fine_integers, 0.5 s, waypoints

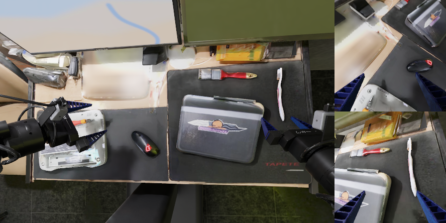R 319 -455 82, 65 28 -70, 5 -94 -33, 102. L 320 100 131, 32 -63 -71, -79 -59 17, 103. Camera 298 -205 710, 7 14 -99, 1 -99 -14
31888,-45503,8213,-26248,1033,-9867,10241,31992,9971,13057,23082,-10501,8101,10340

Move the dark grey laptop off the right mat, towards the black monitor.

28580,-41802,7646,-25271,1658,-8141,10337,29229,-2219,12074,22945,-10565,8097,10340
